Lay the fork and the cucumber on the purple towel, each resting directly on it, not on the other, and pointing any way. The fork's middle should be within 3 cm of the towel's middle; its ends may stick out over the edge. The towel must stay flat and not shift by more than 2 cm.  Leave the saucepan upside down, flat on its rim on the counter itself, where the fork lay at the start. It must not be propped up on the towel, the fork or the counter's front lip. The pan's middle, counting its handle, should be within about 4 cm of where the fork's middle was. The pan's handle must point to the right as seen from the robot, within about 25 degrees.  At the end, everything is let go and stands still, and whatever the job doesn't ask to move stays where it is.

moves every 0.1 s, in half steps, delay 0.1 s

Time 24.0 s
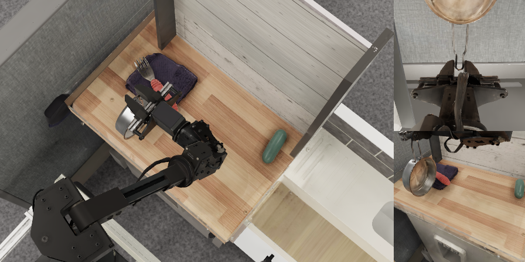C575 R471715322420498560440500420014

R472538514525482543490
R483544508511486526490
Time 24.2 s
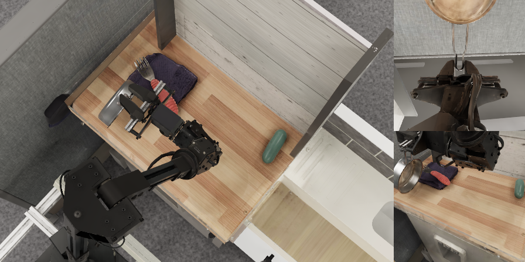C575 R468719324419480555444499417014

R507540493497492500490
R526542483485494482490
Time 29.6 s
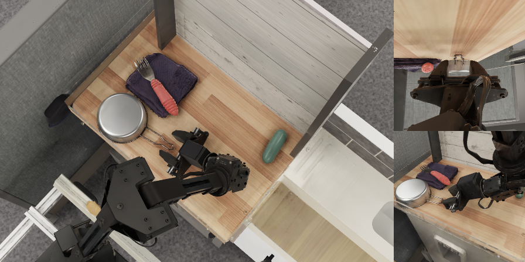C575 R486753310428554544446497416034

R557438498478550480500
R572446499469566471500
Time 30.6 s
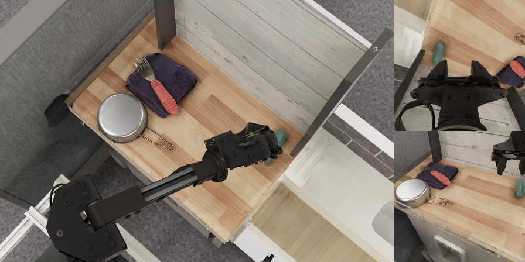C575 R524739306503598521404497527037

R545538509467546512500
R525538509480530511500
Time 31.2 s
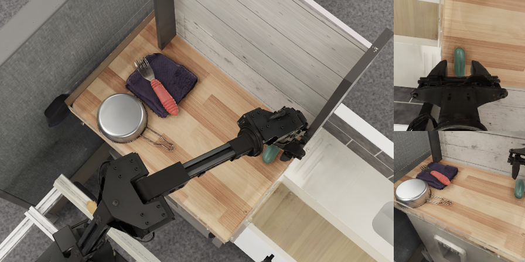C575 R534746306500600501416499554037

R493498504
R493498504
R493498504
R493500504
R493498504
R493498504
R493498504
R493500504
R493498504
R493498504
R491510506
R491522506
R490544507
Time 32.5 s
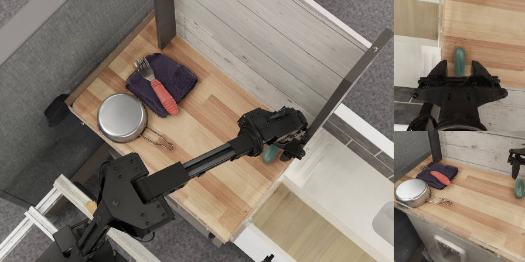C575 R534747306500600501416499554037

R491564508
R490566507
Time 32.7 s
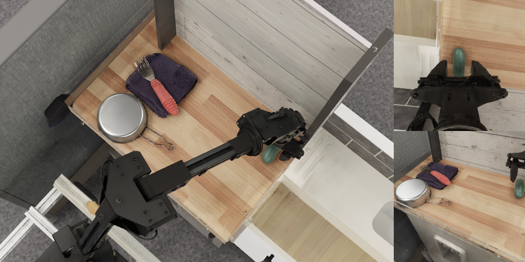C575 R534751307500600501416500554037

R490560504
R491540503
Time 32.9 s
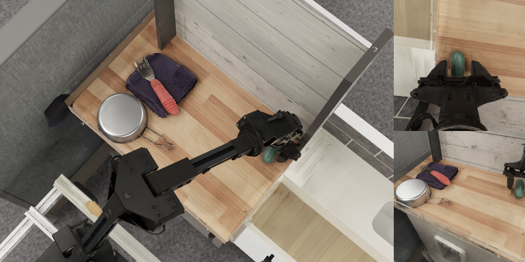C575 R533757308500600501415500553037

R490524501
R493510501500502503475
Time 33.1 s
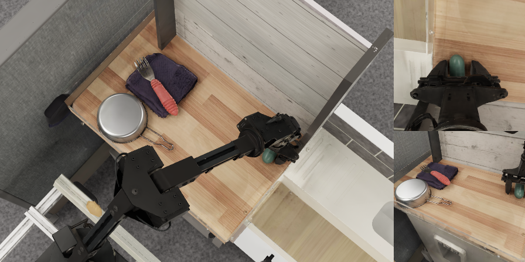C575 R533760308499600500415499553037

R493506501500502503475
R490506501499502504485
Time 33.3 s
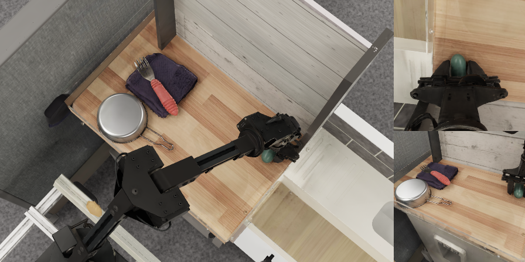C575 R533760308500600501415500553025

R490506501499502504489
R492506500499502504489
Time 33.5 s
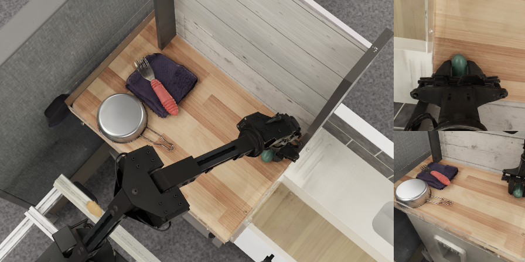C575 R533760308500600501415500553023

R492506500499502504489
R492494500
R492482500
R492458500
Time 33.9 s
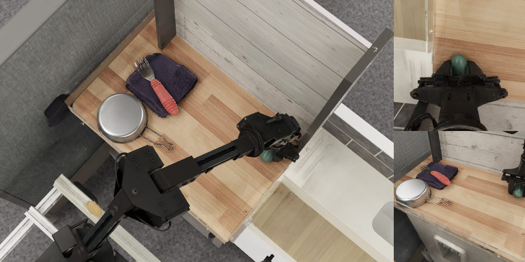C575 R533760308500600501415500553023

R493434501
R497436503
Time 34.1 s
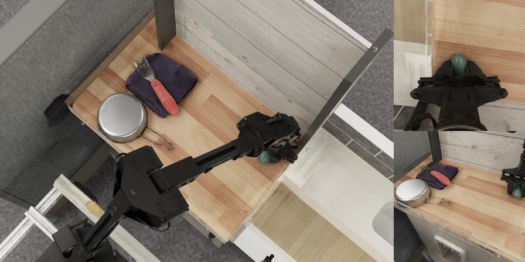C575 R532756307497600499415498553023

R500448506
R497472503
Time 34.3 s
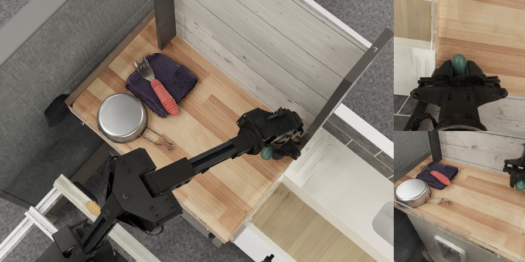C575 R533752307498600499415499553023

R496484501
R494488503
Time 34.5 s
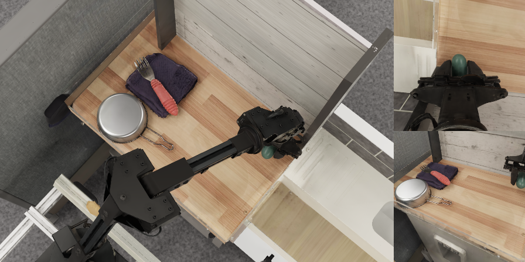C575 R533751307498600500415499553023

R494490503
R494490503
R494490503
R494490503
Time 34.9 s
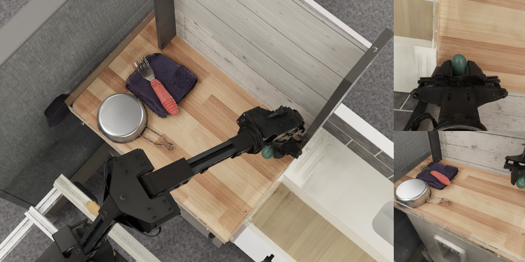C575 R533751307498600500415499553023

R497492503
R499494501
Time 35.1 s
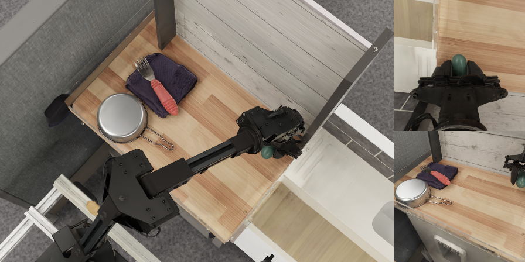C575 R532750307498600499416498554023

hold
hold
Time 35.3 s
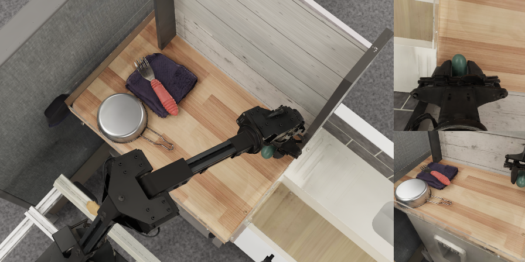C575 R532750307498600499416498554023

hold
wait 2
R486498514500488500490
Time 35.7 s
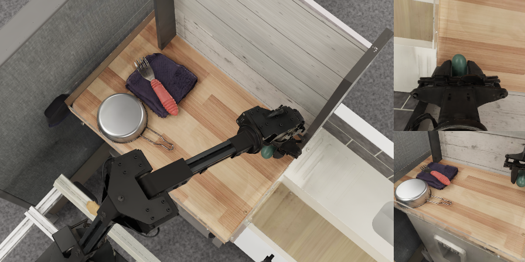C575 R532750307498600499416498554023

R473498524500476500490
R442494549501450501490
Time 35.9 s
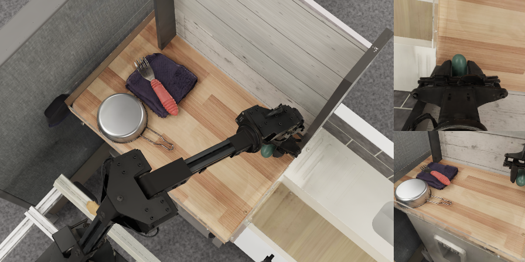C575 R532749308498600500414499552023

R417494570500428500490
R405494583500420500490
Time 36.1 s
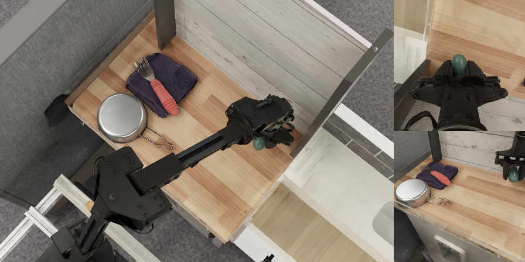C575 R524748314498600499404498529023

R398494587500416500490
R400500584500424500490
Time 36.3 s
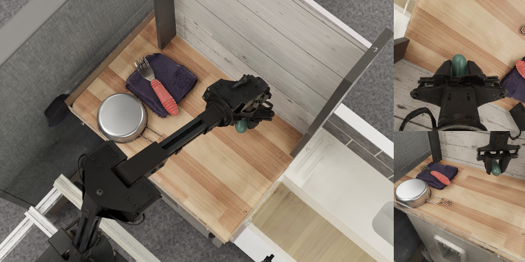C575 R515747323499600499400499500023

R402504580499430501490
R406510576499432501490
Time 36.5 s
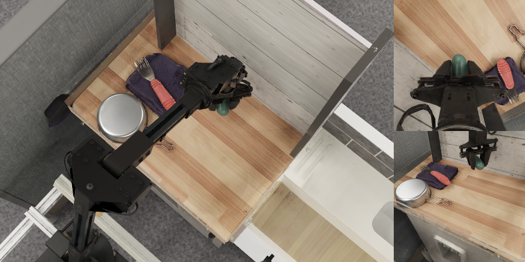C575 R508747328499600499402499482023

R409514573499436501490
R427524560499452501490
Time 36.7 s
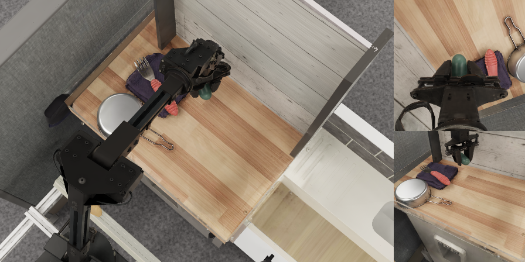C575 R498746337500600500410500456023

R446542542499464501490
R470550521499480501490
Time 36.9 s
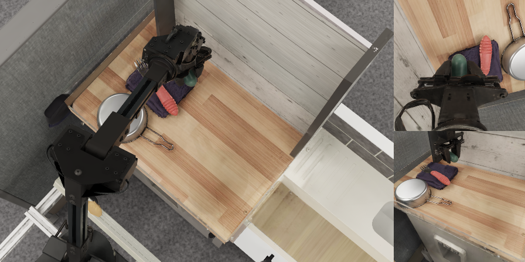C575 R494748341500600499415499448023

R489550508499492501490
R496540501
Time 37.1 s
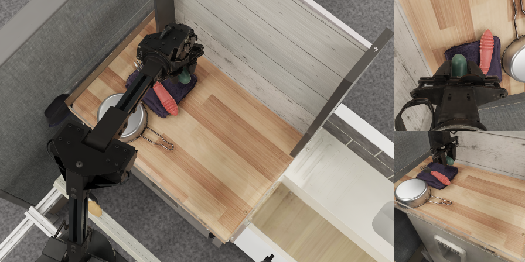C575 R492751343500600500417500444023

R494532497
R496520496499498501514
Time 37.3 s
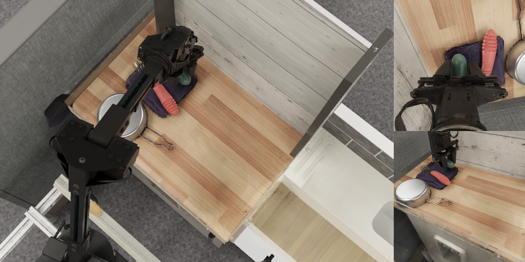C575 R492754343500600499417500444023

R497514497499498501508
R497512497
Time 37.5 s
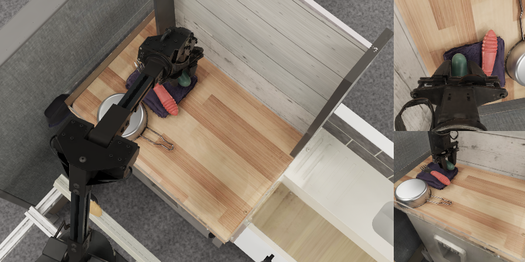C575 R492754343500600499417499444029

R496512499
R496512499
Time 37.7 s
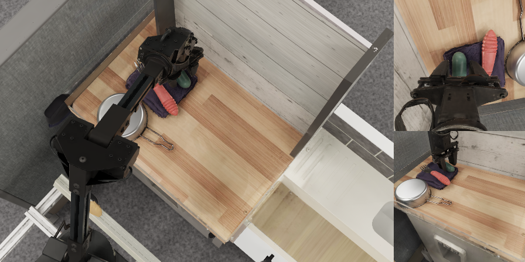C575 R492754343500600499417499444031

R497512497
R499512499
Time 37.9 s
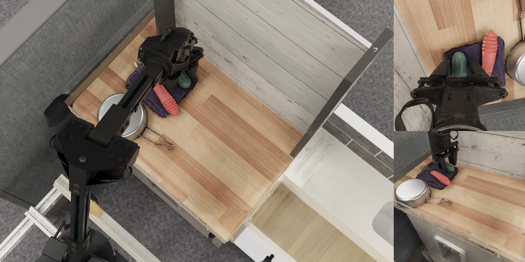C575 R492754343500600499417499444031

R496512499
R496512499
R499512499
R497512497
R496512499
R496512499
R497512497
R497512497
R497510500
R496502499
R496490499
R501466490499498501507
R503446480499498501507
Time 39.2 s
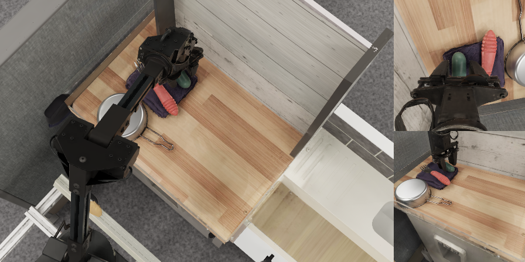C575 R491753341499600496418497443033

R520436449
R533440417
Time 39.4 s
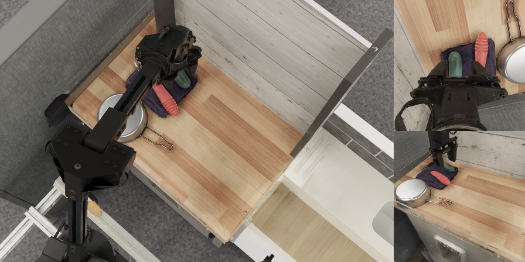C575 R491748340499600498419498442037

R545456383
R550464374
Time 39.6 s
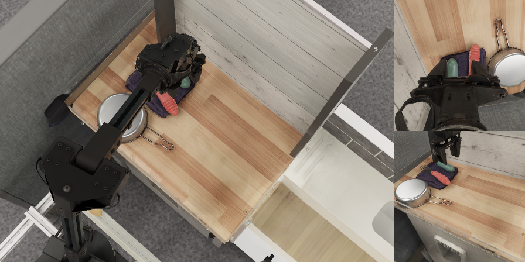C575 R494742332499600499420499440037

R540476401
R529484429
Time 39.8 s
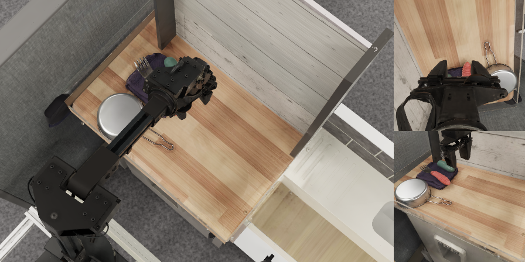C575 R498739321499600499419499441037

R514494463
R507500482
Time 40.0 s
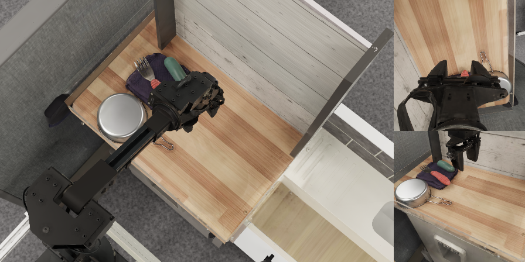C575 R500737316500600499419499442037

R503504492
R501506493
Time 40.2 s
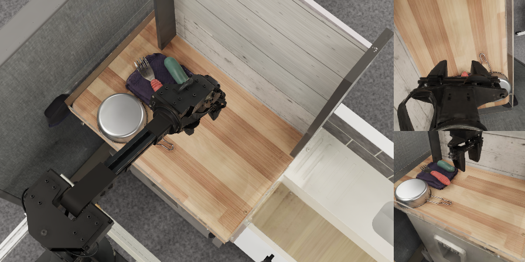C575 R501737315500600500418499442037

R501506493
R500504494
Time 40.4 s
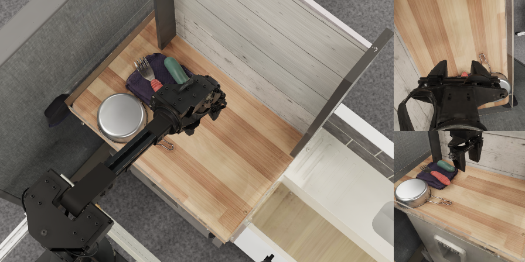C575 R501737315499600499418499442037

R500504494
R500502494
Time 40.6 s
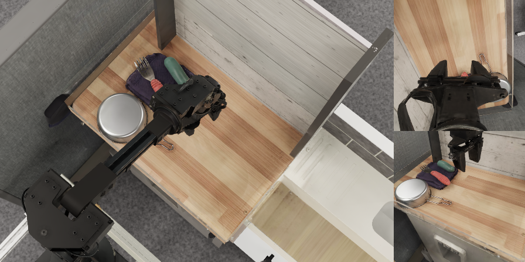C575 R501737315499600499418499442037

R500502494
R500504494
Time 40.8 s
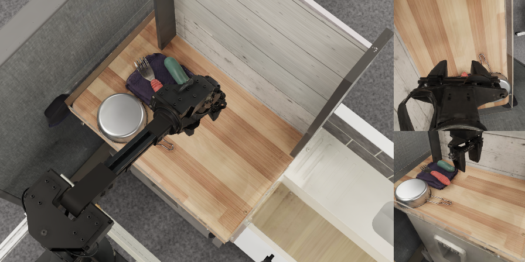C575 R501737315499600499418499442037

R501504496
R501504496
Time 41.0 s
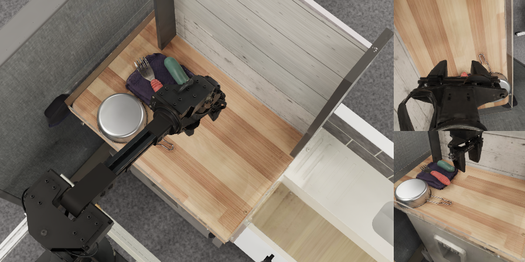C575 R501737315499600499418499442037

R501504496
R500502494
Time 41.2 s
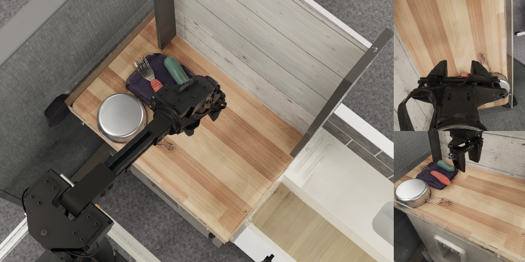C575 R501737315499600499418499442037

R501502496
R501504496
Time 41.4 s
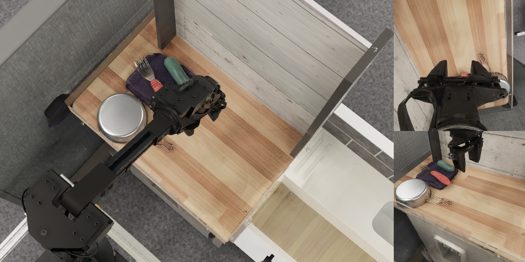C575 R501737315499600499418499442037

R501504496
R501504496
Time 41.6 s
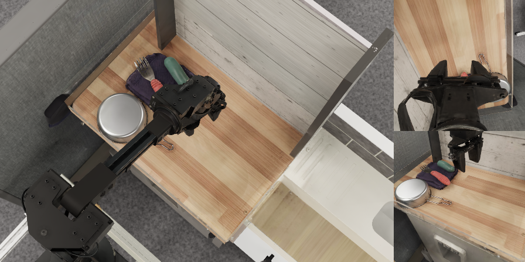C575 R501737315499600499418499442037

R501502496
R501504496
R501504496
R501504496
R501502496
R501504496
R501504496
done
